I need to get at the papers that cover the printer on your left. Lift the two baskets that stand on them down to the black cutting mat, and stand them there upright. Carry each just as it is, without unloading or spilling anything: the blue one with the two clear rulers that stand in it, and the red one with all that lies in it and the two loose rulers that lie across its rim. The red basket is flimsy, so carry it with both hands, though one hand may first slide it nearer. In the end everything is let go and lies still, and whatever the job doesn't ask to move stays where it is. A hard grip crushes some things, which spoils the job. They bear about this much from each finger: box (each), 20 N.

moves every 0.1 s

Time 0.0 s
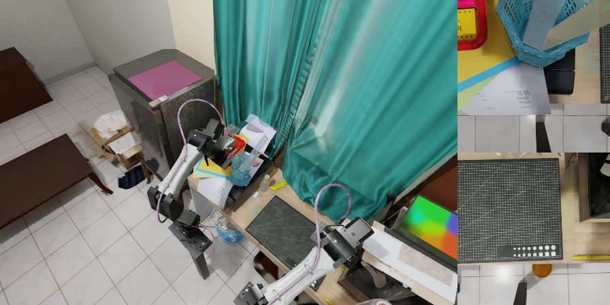C552 R594708312537587533572496430090 L497708404532588534572501431090

R495501505500499500494 L497502505500500499494
R490502510501499499494 L494504511500500499494
R480503519502497499487 L489508521500499497489
R472503524503497498490 L487512529500500496492
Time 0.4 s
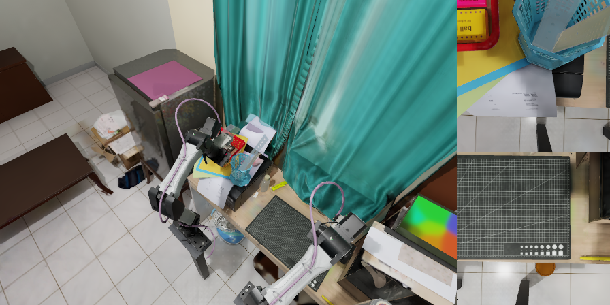C552 R589710316534588534575497434078 L493709409531588536575500434079

R473499524504499497494 L489513529501502495495
R474498524505500496490 L492512530501504494492
R476499525505502496490 L493510530502505493492
R474501527505501496495 L491509533502504492500
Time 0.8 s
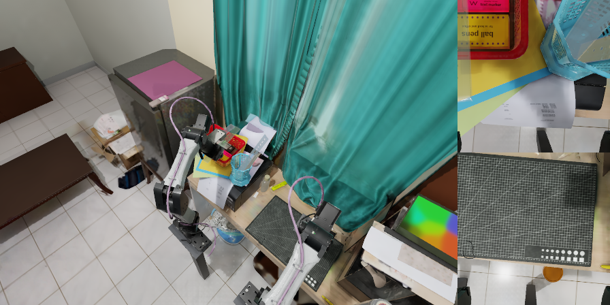C552 R578711325532586539580497440066 L487713419533587537577497436070

R484499519505503496500 L495507524502505494500
R485499519505504496490 L495507524502505494493
R483498522506504496490 L495508526503505493493
R475499528506501496495 L490510532502503493500
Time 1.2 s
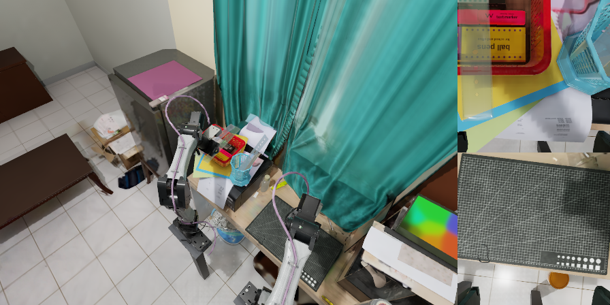C552 R571712331533585541581497442057 L484716426537585538577495436063

R482498521506502496500 L493508525502503494500
R485499522505503496491 L495508525502504494492
R483501525505503496490 L495505527503504493492
R477502530505501496494 L491506533503503492500
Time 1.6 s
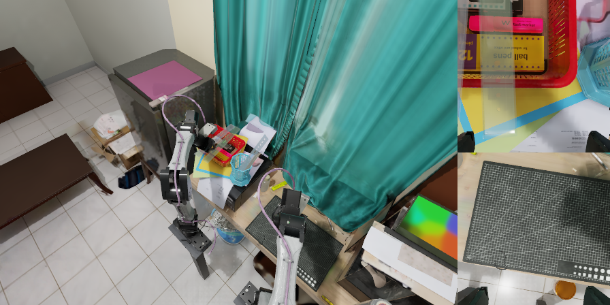C552 R561713340533582546584497446048 L479721436540584537577491437056

R484502524505502497500 L494503528503503493500
R485501524505503497491 L494500529505503493493
R483501526505503497491 L495498530505503493493
R476502532505501496494 L491500536505503493495
